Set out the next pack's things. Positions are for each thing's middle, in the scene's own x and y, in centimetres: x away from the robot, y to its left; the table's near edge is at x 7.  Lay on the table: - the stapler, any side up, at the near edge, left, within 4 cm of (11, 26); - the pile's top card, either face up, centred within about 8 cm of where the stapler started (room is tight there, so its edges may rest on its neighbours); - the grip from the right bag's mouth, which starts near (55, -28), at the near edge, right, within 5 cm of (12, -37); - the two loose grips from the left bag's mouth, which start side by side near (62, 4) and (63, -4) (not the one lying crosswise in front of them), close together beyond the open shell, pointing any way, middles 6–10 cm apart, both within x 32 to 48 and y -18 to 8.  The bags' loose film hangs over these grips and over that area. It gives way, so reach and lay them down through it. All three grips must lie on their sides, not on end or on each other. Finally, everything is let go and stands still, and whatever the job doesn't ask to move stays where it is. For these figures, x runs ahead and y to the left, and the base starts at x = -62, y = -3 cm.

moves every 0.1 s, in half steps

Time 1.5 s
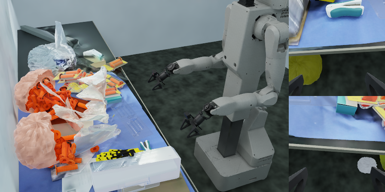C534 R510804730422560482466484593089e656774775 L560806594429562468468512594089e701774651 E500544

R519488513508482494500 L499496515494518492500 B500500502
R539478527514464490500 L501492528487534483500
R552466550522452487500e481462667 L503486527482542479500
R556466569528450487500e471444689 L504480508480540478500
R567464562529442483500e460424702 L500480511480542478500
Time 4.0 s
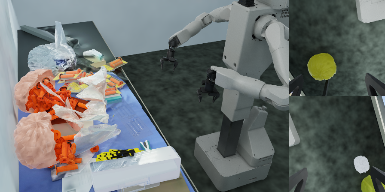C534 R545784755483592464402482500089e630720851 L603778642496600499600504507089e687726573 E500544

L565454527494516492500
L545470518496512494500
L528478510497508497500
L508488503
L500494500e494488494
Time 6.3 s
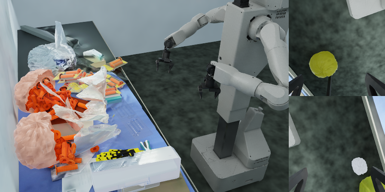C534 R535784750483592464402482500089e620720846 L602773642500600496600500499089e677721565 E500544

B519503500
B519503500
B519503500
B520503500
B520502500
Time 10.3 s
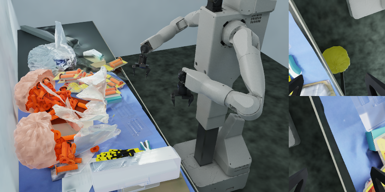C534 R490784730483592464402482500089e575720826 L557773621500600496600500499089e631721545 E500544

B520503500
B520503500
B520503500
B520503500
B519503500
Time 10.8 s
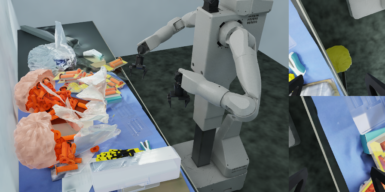C534 R484784727483592464402482500089e569720823 L551773618500600496600500499089e626721542 E500544

B519503500
B519503500
B520503500
B520503500
B520503500
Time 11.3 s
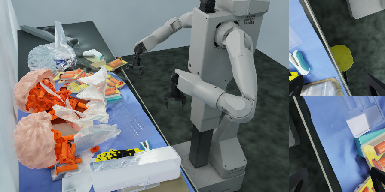C534 R479784724483592464402482500089e564720821 L545773616500600496600500499089e620721540 E500544

B520503500
B520503500
B520503500
B520503500
B519503500
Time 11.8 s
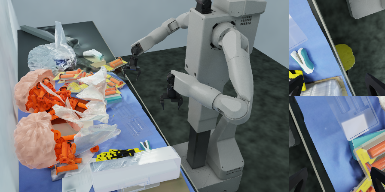C534 R473784722483592464402482500089e558720818 L540773613500600496600500499089e614721537 E500544

B519502500
B519502500
B519503500
B520503500
B520503500
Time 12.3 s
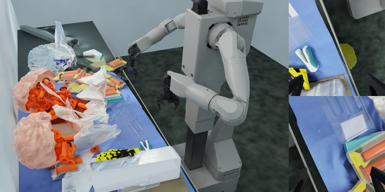C534 R467784719483592464402482500089e552720815 L534773611500600496600500499089e609721535 E500544

B520503500
B520503500
B520503500
B520503500
B520503500
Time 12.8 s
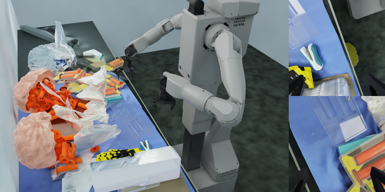C534 R461784717483592464402482500089e546720813 L528773608500600496600500499089e603721532 E500544

B520503500
B520503500
B519503500
B519503500
B519503500
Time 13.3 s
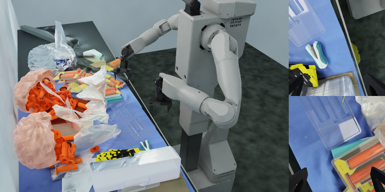C534 R456784714483592464402482500089e541720810 L523773605500600496600500499089e597721529 E500544

B520503500
B520503500
B520503500
B520503500
B520503500
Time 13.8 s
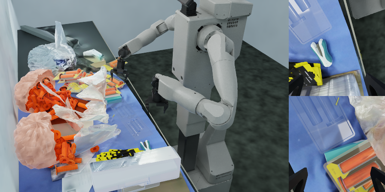C534 R450784711483592464402482500089e535720808 L517773603500600496600500499089e592721527 E500544

B520503500
B520503500
B520503500
B519503500
B519503500
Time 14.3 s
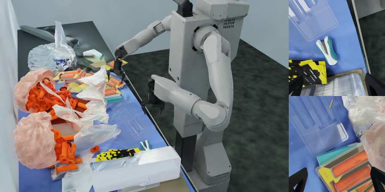C534 R444784709483592464402482500089e529720805 L511773600500600496600500499089e586721524 E500544

B519503500
B520502500
B520502500
B520503500
B520503500
